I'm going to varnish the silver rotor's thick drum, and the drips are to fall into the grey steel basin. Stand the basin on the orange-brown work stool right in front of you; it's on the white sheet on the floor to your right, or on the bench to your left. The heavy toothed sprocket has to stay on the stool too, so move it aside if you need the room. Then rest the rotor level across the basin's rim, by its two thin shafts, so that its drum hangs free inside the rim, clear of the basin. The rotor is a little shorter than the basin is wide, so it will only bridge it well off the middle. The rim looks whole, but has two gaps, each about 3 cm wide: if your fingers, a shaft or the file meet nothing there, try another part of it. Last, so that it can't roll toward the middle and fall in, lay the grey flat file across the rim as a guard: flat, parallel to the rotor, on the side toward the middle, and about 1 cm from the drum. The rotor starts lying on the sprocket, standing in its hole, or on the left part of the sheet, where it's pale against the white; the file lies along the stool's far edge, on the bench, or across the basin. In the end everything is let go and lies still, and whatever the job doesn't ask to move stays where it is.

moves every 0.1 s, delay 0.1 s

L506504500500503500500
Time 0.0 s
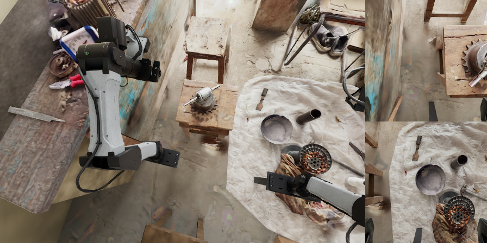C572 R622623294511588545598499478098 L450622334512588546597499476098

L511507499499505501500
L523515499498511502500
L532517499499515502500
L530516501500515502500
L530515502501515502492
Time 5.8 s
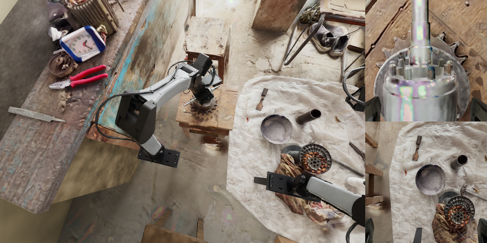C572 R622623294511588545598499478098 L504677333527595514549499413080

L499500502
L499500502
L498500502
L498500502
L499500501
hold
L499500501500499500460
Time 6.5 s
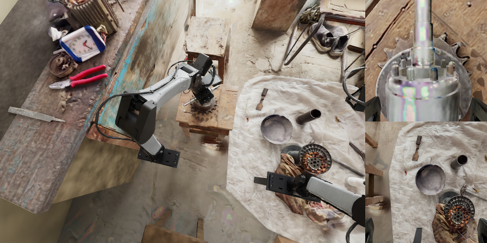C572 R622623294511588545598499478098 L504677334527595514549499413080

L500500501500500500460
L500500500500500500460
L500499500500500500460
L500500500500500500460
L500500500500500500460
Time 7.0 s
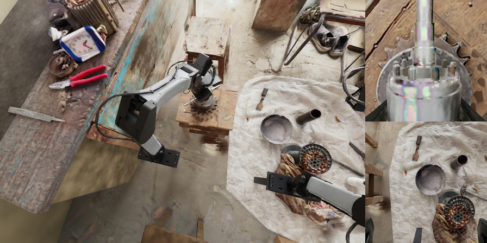C572 R622623294511588545598499478098 L504677334526595515550500413054

L500496500
L500492500
L500481500
L500471501
L500466501
L500461501
L503462504504500496490
L508462509506501494490
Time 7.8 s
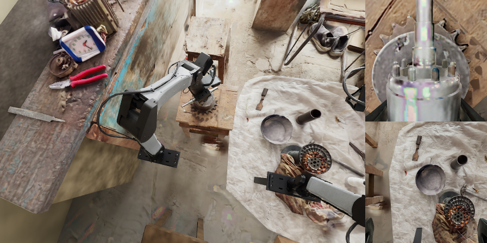C572 R622623294511588545598499478098 L501677331519598508550497414054

L514461515509501491490
L516461517510501490490
L517461517511501489490
L517461517511501489490
L516463516510501490490
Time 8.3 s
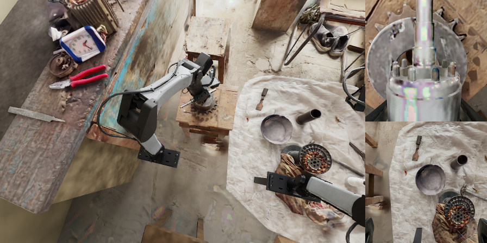C572 R622623294511588545598499478098 L500676330517598506550496414054

L514468513509501491490
L510475508507501492490
L506484503504501494490
L504492501502501496490
L503498502
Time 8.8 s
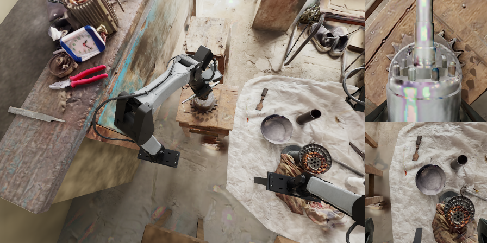C572 R622623294511588545598499478098 L503668333524596513550499413054

L503501502
L502501503
L502501503
L502501503
L502501502
L502501502
L501501502
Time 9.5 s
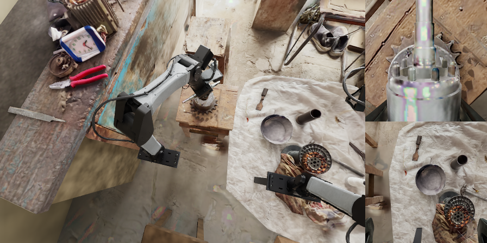C572 R622623294511588545598499478098 L504667333526596514549499413054

hold
hold
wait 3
R497505503502498500495 L497490505500501500490
R495510506503496500495 L493478511500503499490
R489519513507493499483 L482479520500505498490
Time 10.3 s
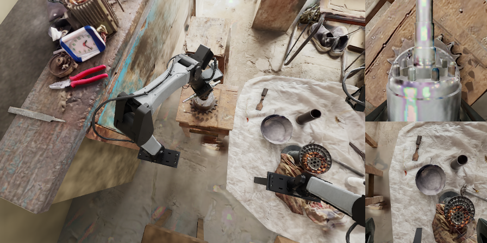C572 R622625294510589545598500479095 L504666334527595514548499412054

R484521519511489498486 L472488527500505498490
R482518522514488498493 L467503524499506500490
R483516526516487497484 L464516519497507502490
R484516530518487497484 L468519516496508501490
R482518531518486497491 L471517517496509498490
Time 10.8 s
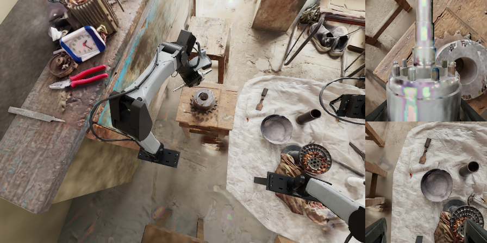C572 R617638298505586551599501489069 L493661346530594518546502411054

R487507525515489498500 L483512511497508497490
R484505526516489498488 L488509509498508497490
R480507527518487498488 L492506508498507496490
R476513524517487498493 L495504507498507495490
R471513523517486499491 L499503504498505495490
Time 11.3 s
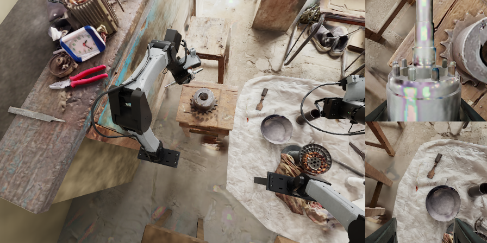C572 R610648305498579561600501502053 L483665353531594516541502409054

R468508525518486499491 L500503500497503496490
R469503523518487500495 L503503496496502496490
R466502521518488501495 L506503495496502496490
R464500519518489502495 L506503495496502496490
R462500517517490503500 L505503495496502497490
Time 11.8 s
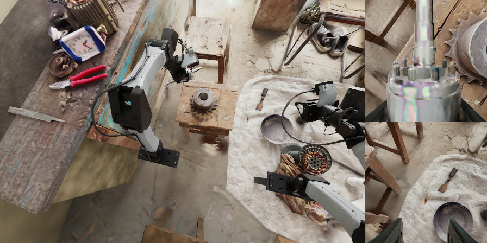C572 R598658310487571569598500519042 L482665354532593516539502408054

R460497515516491504500 L504503496496501497490
R459495514516492505500 L503502496497500498490
R457494513515492506500 L501500496
R457495512514493506500 L500499496
R458495512514494506500 L499499497
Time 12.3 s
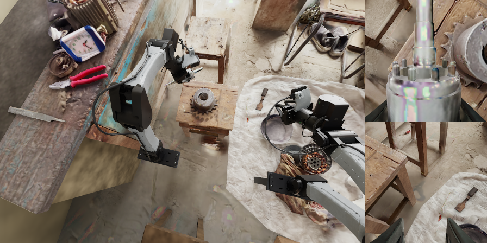C572 R581663312473562574594501534040 L483666354535593514538499407054

R457498511513494506500 L499499498
R472497510510498505500
R472495511511498505500
R469495511512497506500
R459499509512495506500
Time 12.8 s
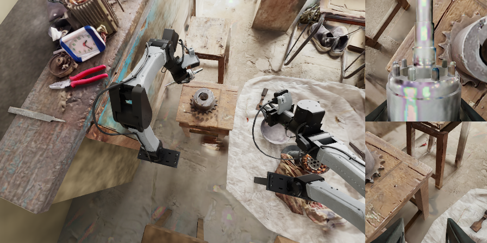C572 R566666313463553576590501543040 L483666353535593513538498407054

R471497507509496506500
R471493509511497506500
R467492510512497507500
R459498508512495507500
R469497506509496506500
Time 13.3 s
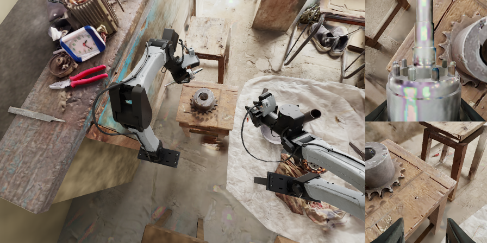C572 R551671314454547575586502552040 L483666353535593513538498407054

R471493508511497507500
R467490509512496508500
R457495508512494508500
R468492506510496507500
R469486510512496508500
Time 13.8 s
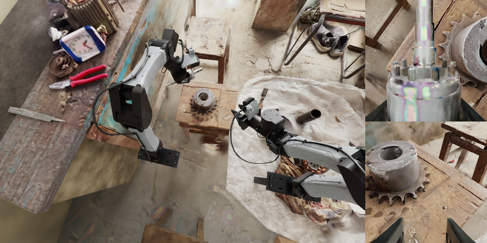C572 R538677313445542572580502560040 L483666353535593513538498408054

R469480513513497509500
R465483512512496509500
R468486509511496508500
R474484508510497508500
R483483508508499507500
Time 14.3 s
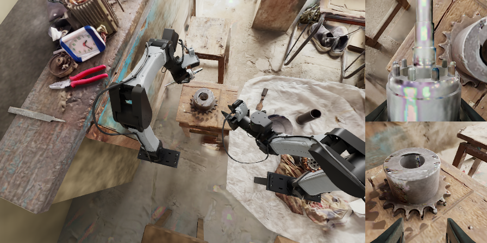C572 R527679315438534571576501565040 L483666353535593513538498408054

R485483508507499506500
R486485507507499506500
R485489506506499505500
R486492505505499505500
R486491505505499505500
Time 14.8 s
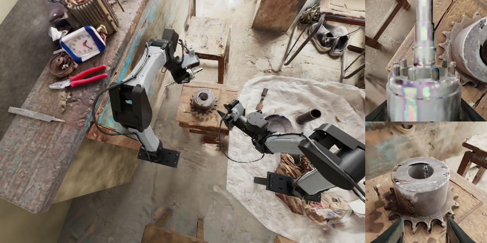C572 R522678315436529571574500567040 L483666353535593513538498408054

R486489506506499505500
R487489505505499505500
R491489505505500504500
R493489504504500504500
R495489504504501503500
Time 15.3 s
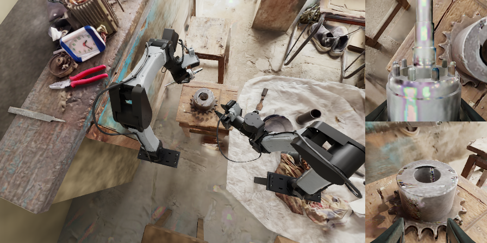C572 R519678316434527570573500569040 L483666353535593513538498408054

R495490504503501503500
R495491504503501503500
R495491504503501503500
R496492504503500503500
R498495502
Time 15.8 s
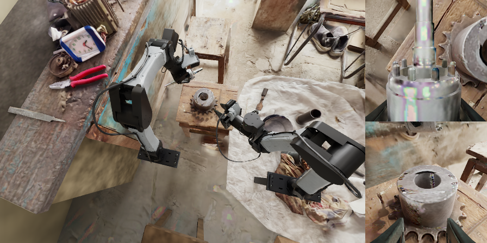C572 R518677316434524571573499568040 L483666353535593513538498408054

R500498501
hold
hold
hold
hold
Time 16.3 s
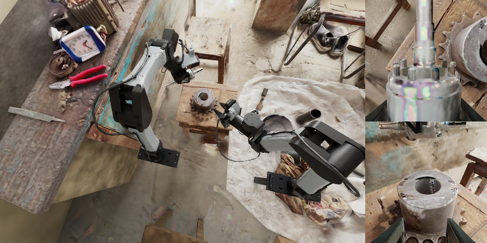C572 R518676317433522571573500568040 L483666353535593513538498408054

R499506501
R498510503
R495521507
R492527511499501500500
R490528513
R490525513
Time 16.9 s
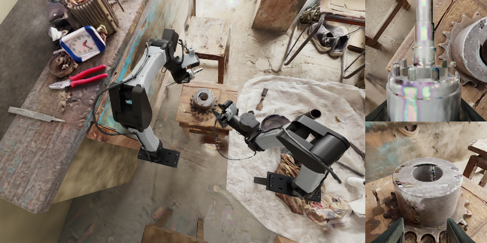C572 R516684319434525571573500568040 L483666353535593513538498408054

R490513513
R490506513
R490499513
R490497512
R491500511
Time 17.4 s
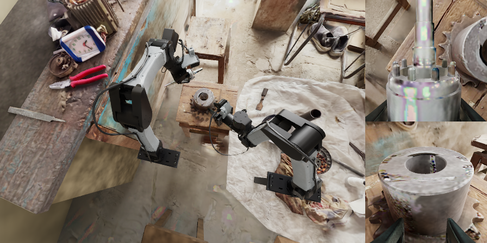C572 R512690324434523571573500568040 L483666353535593513538498408054

R491503510
R490503511
R489502512
R490502510
R491502508
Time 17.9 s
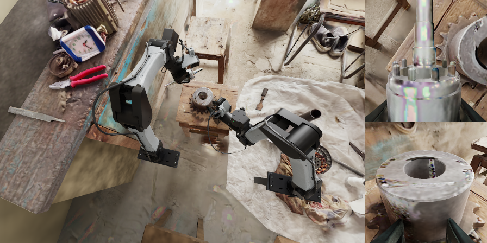C572 R510690326434522571573501568040 L483666353535593513538498408054

R492501508
R492501508
R492500508
R491500509
R490500510
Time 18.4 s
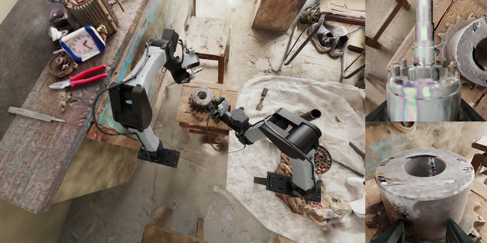C572 R510691327434523571573501568040 L483666353535593513538498408054

R489499512
R488499512
R488499512
R488498512
R488498512
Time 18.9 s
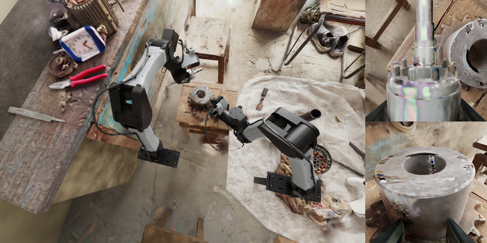C572 R508691329434523571573501568041 L483666353535593513538498408054

R488498512
R500500500500500500500
hold
R504500496
R504500496
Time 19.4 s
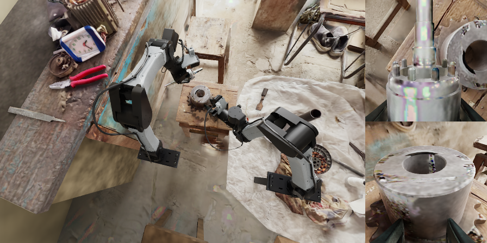C572 R507691330434523571573501568041 L483666353535593513538498408054

R502500497
R501500498
R498500502
R495499505500500499500
R493498507
R491498508
R491498509
R491498509
